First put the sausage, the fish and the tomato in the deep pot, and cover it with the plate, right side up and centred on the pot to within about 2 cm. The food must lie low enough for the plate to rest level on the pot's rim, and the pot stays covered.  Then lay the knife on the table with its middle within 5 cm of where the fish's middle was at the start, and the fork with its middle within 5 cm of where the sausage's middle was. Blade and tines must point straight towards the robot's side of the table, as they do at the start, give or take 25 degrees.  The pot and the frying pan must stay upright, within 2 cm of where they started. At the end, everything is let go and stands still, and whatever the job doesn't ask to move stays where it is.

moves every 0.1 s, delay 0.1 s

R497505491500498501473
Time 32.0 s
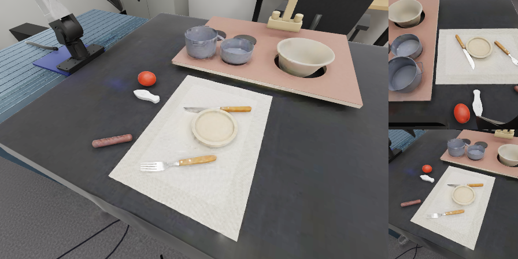C553 R455536378568568474462503408073

R494510482500495503473
R491517472500492505484
R490524468501490507505
R491529468501487508500
R492530470502485508500
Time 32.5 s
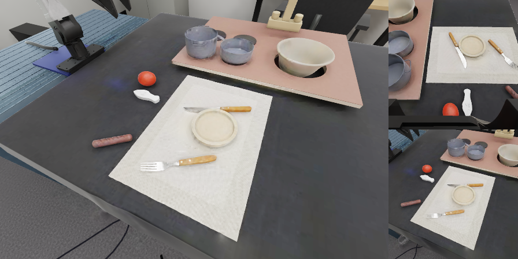C553 R451540367566571476464502407045

R491528471501484507500
R492525471501483507500
R491524471501483507500
R490524471502484507500
R488526472502484507500
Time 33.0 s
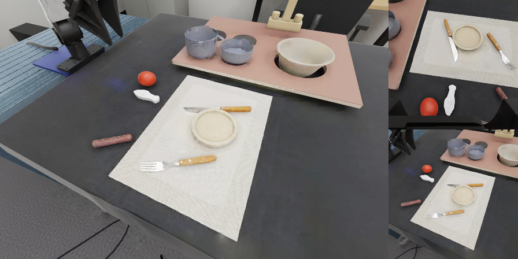C553 R447548351563576485478499403045

R486528473503484508500
R486528474503484508500
R486528473504485508500
R486529474504485508500
R485529474504485508500
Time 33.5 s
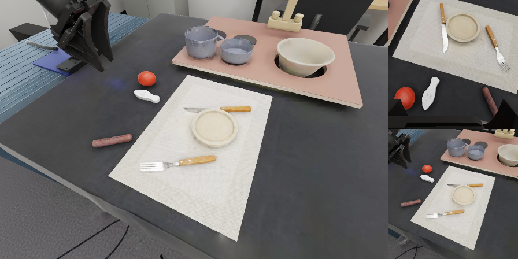C553 R442557335557582494493498400045

R485529475504486508500
R484529475504486508500
R484529475505486508500
R483530475505486508500
R483531476505486508500
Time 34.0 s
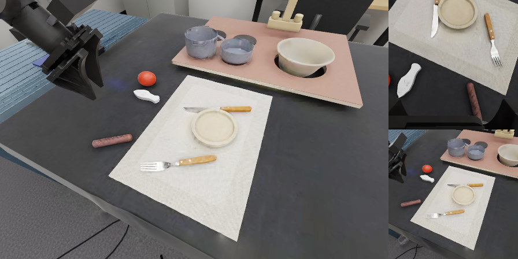C553 R438564321552586501506497400045

R484529480506487508500
R486525489506490507500
R487522493506491507500
R487520496506492506500
R488520494505494506500
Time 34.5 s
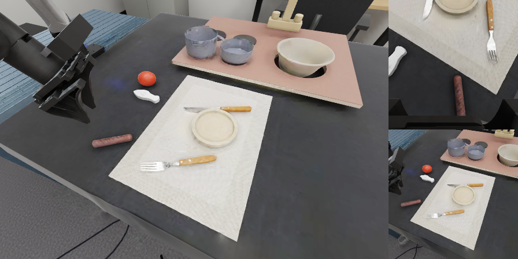C553 R436570311547588507517499402045

R487520495505495506500
R487520499506496506500
R489517501505497506500
R490517502505497505500
R490516501505497505500
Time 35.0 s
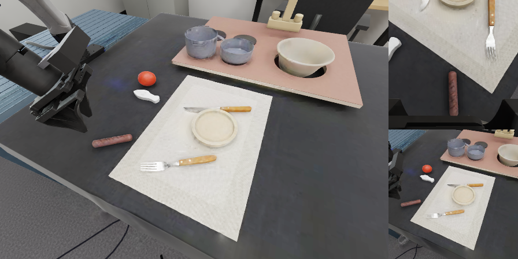C553 R434572308544589509522499402045

R490517498505497505500
R489519497505498505500
R489518501505498505500
R490516505506499505500
R492514506505499504500
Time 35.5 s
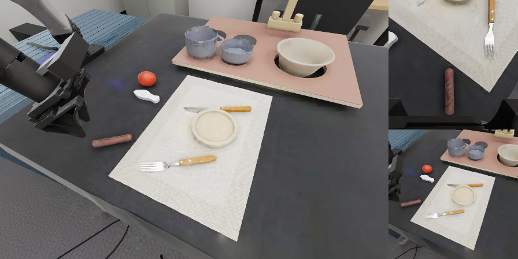C553 R433573306543590510524500403045

R493513505505499504500
R493514505505500504500
R493514505505500504500
R494513505504500503500
R495509504503500502500
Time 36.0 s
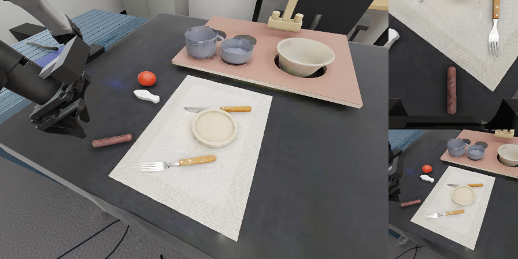C553 R432576306540591513524503403045

R497504502
R498502502
R499502502
R500502502
R500502502
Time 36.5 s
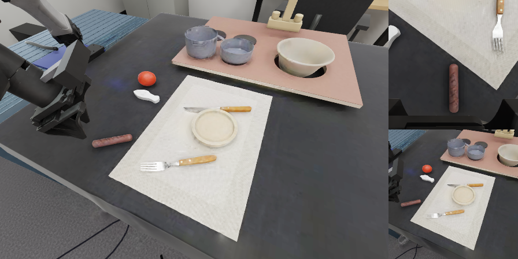C553 R431576307540591514524504403045

R500502501
hold
hold
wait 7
R509506499499500501500
R516513499499499502500
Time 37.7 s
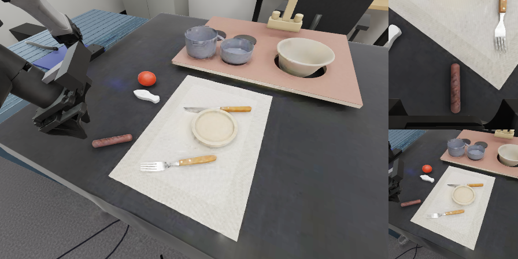C553 R431577307539591514524505403045

R522521499499499503500
R525524501499499504500
R522520500498500504500
R516515498498501503500
R510512497498502503500
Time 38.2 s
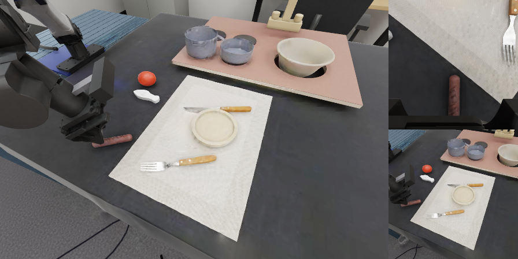C553 R439584308535592515527505404045

R507513498498502503500
R506513498499501503500
R504509498
R505509500
R506507500
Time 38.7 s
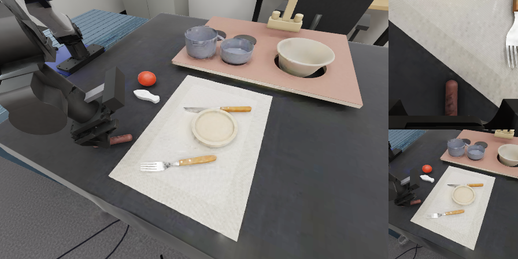C553 R439589308533593514526506404045

R507506499498501501500
R506509500
R505508501
R504505501
R503503501
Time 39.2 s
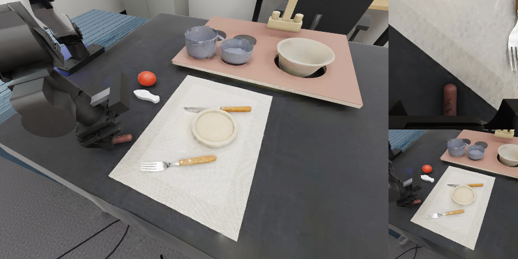C553 R441591307533594513526504404045

R503503501
R502503502
R502503502
R502503502
R501503502
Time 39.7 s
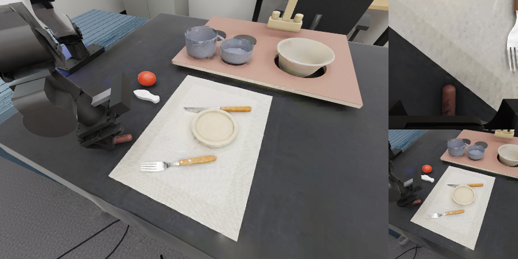C553 R441591307532594512525504403045

R501502501
hold
hold
hold
R500498499
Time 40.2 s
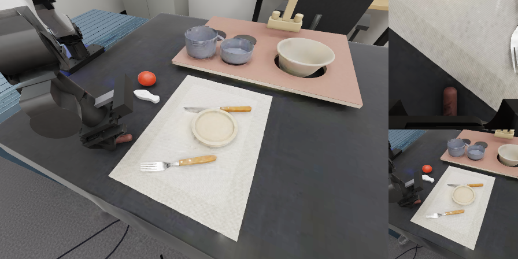C553 R441592307532594513525505403045

R500498499
R500498499
R500498499
R500498499
R500498500
R500498500499500500460
R500498500499500500460
R500498500499500500467
R500498500500500500484
R500498500500500500484
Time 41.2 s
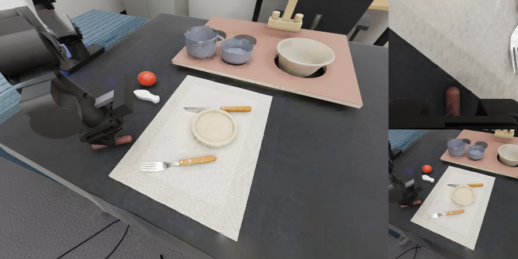C553 R441592307532594512525504403017

R500498500500500500484
R500498500
R500498500
R500498500
R500498500
hold
R500498500
R500498500
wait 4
R501498499
hold
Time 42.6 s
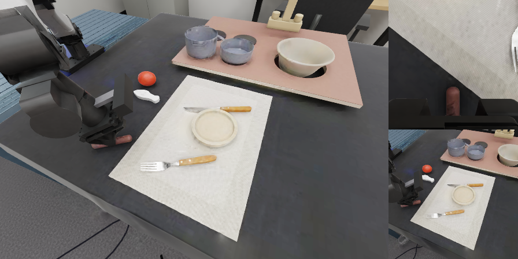C553 R441592308532594513525505403017

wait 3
R501488500499501499490
R501476500
R503463504498502497490
R506453507497503496490
R510452518498503496490
R515454525499503496490
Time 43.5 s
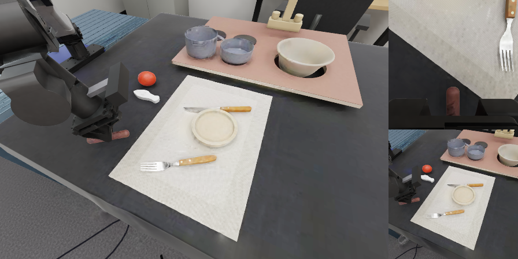C553 R442582308534594509523502403017

R520463532500504496490
R520474538502504497490
R520484541504504498490
R522488538503505497490
R523487535501505497490
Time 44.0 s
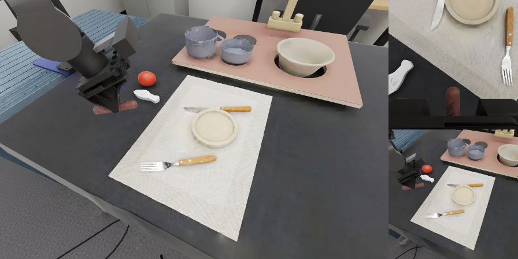C553 R451570324536593510520502402017

R524485534500505496490
R524482533499506496490
R524482532499506496490
R522484532499506496490
R522485532499506496490
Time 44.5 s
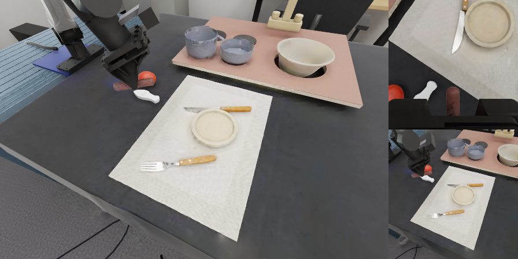C553 R460565337539592509518502402017

R521486533499506497490
R522486533499506497490
R522485532500506497490
R521486532500507497490
R521486532500507497490
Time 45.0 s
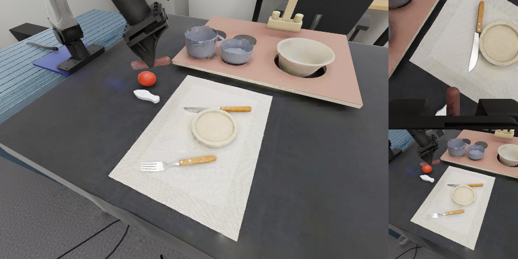C553 R469560352541591508514502401017

R521484532500507497490
R522484533500506496490
R522483532499506496490
R524483532499506495490
R526482531498507494490
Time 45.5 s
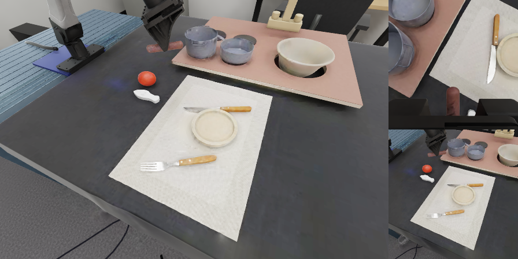C553 R477557367540591507510503401017

R526484531499507494490
R527486531499507494490
R527490531499507494490
R528495531499507494490
R528500532500507495490
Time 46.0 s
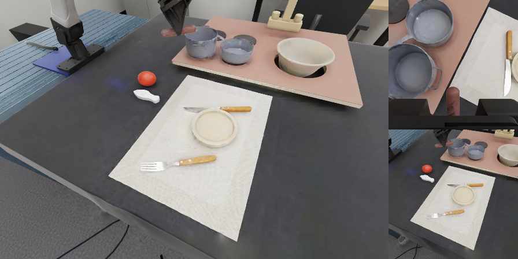C553 R486553383545589505507502400017

R528503531500506496490
R530505531500506496490
R529509528500506497490
R522512519500506499490
R519513515500506499490
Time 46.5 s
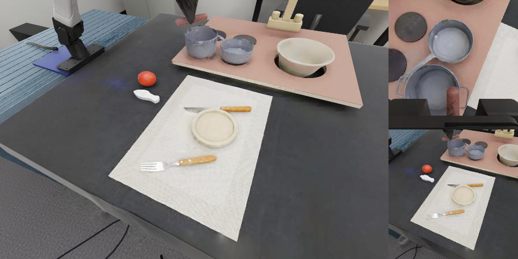C553 R495552397548587503503502400017

R517511511500505499490
R517509511500504499490
R516509509500503499490
R514509510
R511510508501502500490
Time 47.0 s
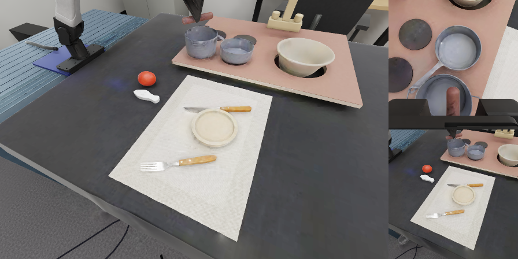C553 R499553402550587501500501400017

R510510507
R509511506
R510511506500502500490
R509511506
R508510504
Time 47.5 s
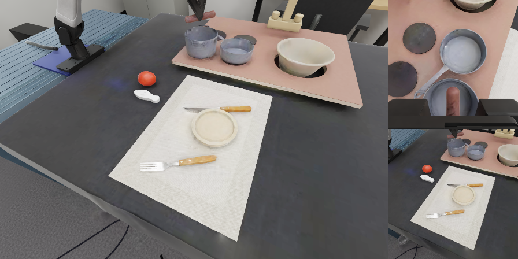C553 R501554405550587501499502400017

R507510501
R507509499
R506509499
R506509499
R506509499
R505508499
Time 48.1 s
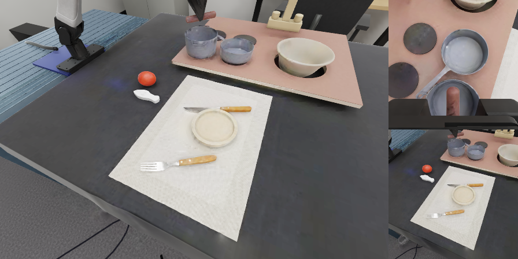C553 R502555406550587501498502400017

R504505499
R502502500
hold
hold
hold
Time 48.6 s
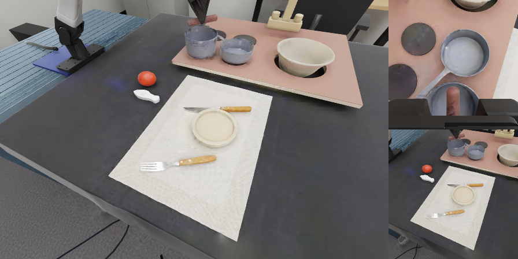C553 R503556406550586500498502400017

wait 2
R498507499500500502490
R498513498500500504490
R497521498500500506490
R497528497501500507490
R497532498501500508490
R496533499501500509490
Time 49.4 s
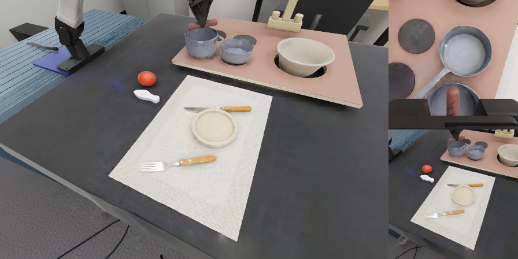C553 R503561406547588500497502400017

R496534500501500509490
R496534500501500509490
R496525500501500507490
R496520500500500506490
R497516499500500505490
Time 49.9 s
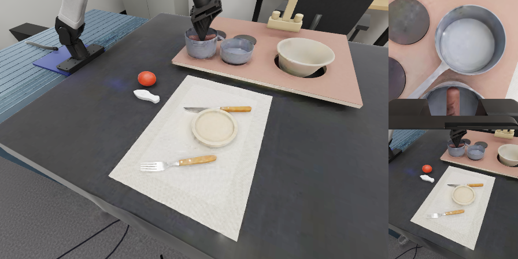C553 R503571406539592501497502400017

R497516499500500505490
R497516498501500504490
R497511499500500503490
R497509499500500503490
R498510500501500503490
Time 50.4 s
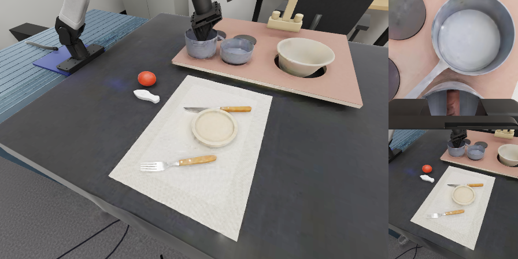C553 R502575406536593501497502400017

R498513498501500504490
R498515499501500504490
R498510500501500503490
R498505500
R498502500500500502514
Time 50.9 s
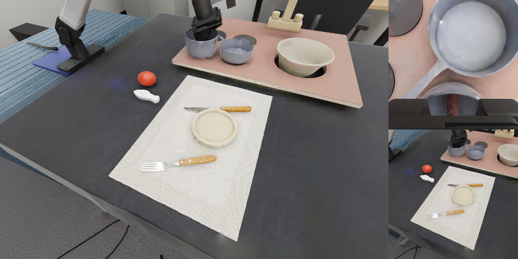C553 R502579406534594501497502400017

R498502500500500502512
R498502500500500502511
R497503499
R496504499
R496503500
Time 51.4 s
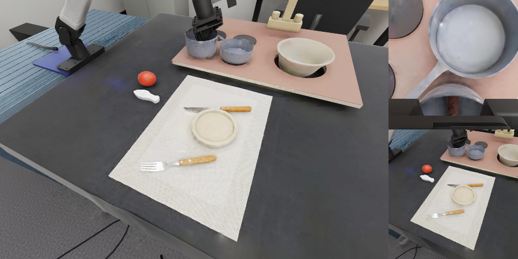C553 R503579406534594501497502400026

R496502500
R498500500
hold
hold
hold
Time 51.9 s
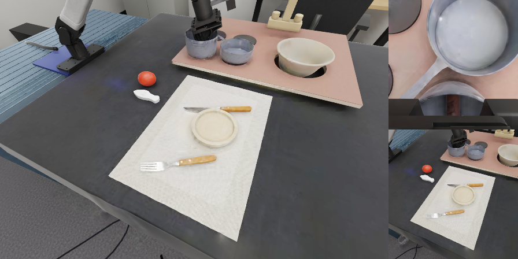C553 R502579406532595501497502400026

hold
R501488500500500496500
R501477500500500494500
R501463500500500491500
R502449500500500487500
R502438500499500485500
R502435500499499484500
R495443495499501486534
R487452489500502488534
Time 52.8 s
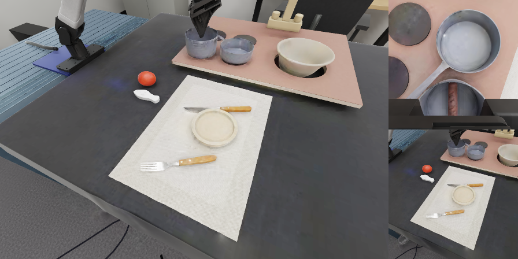C553 R502563406544590500497502400038

R476467481500505493522
R471479474500507495500
R469487471500507497500
R469490472500507497500
R470491474500507497500
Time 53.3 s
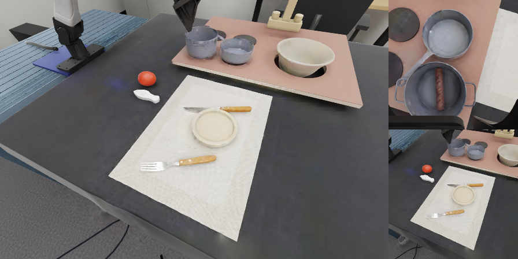C553 R490558396544590497489502401060

R471490474500506496500
R471493475500506495500
R471496474500506495500
R472501475500506496500
R474504476500505496500
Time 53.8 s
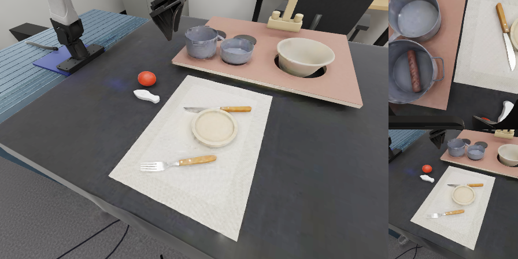C553 R476559385541591492476502403060

R475507477500505496500
R475509478500504496500
R476509478499504495500
R477509478499504495500
R477509478499504495500
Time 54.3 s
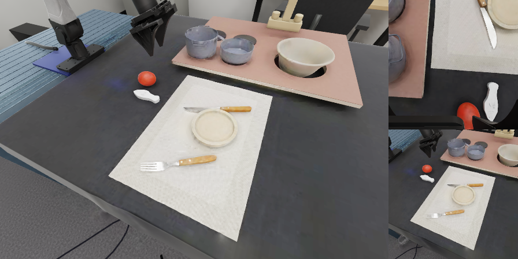C553 R463567375537592488466502406060

R478509477499504495500
R478510477498504495500
R480509479498503495500
R487504485498501495500
R491501488498501494500
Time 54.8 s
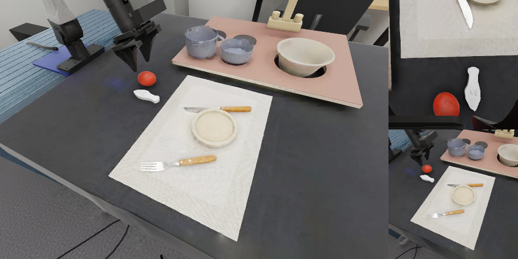C553 R452574366533593485457501410060

R493500489498500494500
R492500490498500494500
R492500491498500495500
R495499493498499495500
R499496497498499495500
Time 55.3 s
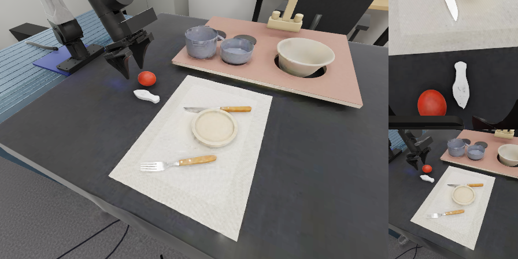C553 R448576362533593484454501411060

R500496497499499495500
R498496497499499495500
R496498496499499496500
R495499496499499496500
R497498497498499496500
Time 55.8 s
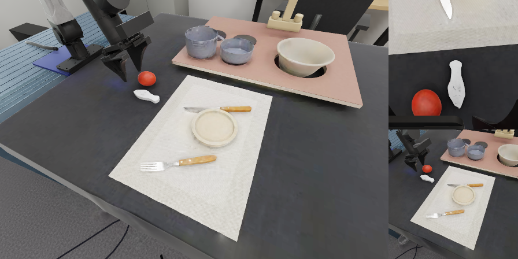C553 R446577361533593484453502412060

R499497498498499496500
R501495499498498496500
R502494500498498496500
R502494500498498496500
R501494500498498496500
R501494500498498496500
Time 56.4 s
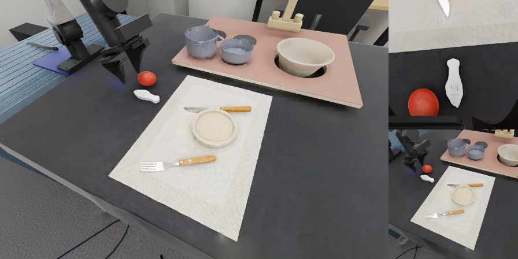C553 R446578360534593483453501412060

R501495500499499496500
R502497500
hold
hold
hold
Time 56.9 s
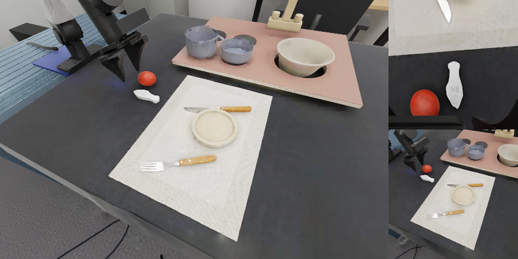C553 R446577360537591483454502411060

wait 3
R506507495501499502500
R512514490501498503500
R519521484502497504500
R523523482502496504500
R522518483501496502500
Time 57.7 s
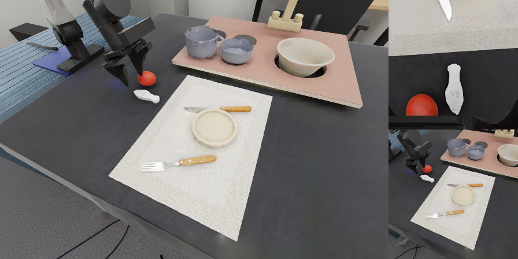C553 R449582358534593486456503410060

R518514487500497501500
R515513490
R513514491500498501500
R512514493
R510510494
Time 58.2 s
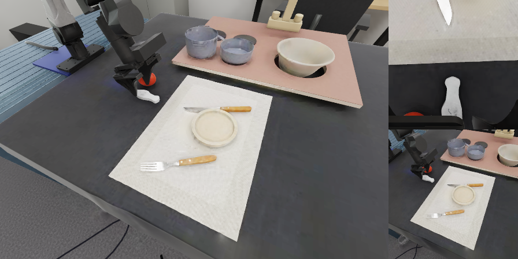C553 R453587355532594488458503409060

R509508495500499501500
R509508495
R509511495500500502500
R508513496
R507511496
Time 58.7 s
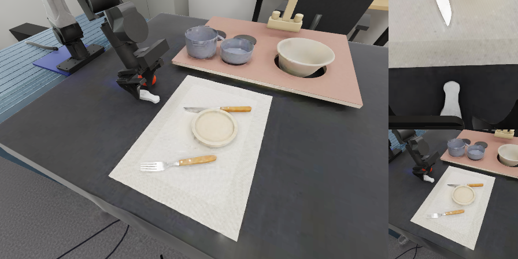C553 R454590354531594488458503409060

R506507495
R506504495
R506504495
R506504496
R505504496
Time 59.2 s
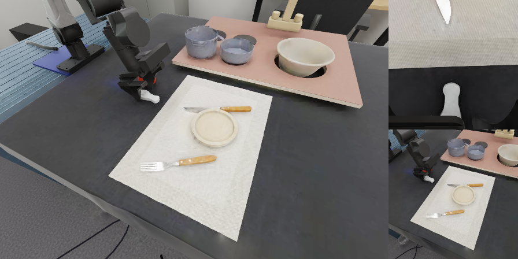C553 R454591354531594488458503409060

R504503497
R503502499
hold
hold
hold
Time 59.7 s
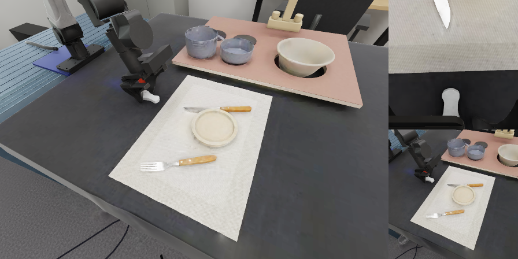C553 R456592353531594488458502409060

hold
hold
R499500500501500500460
R499500500501500500460
R499500500501500500460
R499500501501500500470
